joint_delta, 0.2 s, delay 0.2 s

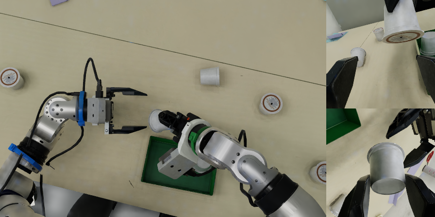R joints -79 -63 69 -19 -12 -13 42, 281 -1 137, 28 62 -74, 7 75 66, 39. L joints -20 37 -14 10 -28 -16 -60, 289 64 103, 31 -95 -8, -92 -28 -26, 65. Camera 133 -35 846, 23 7 -97, 31 -95 0

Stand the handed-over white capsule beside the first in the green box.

R461502531418436462580489 L560547535453465511497501
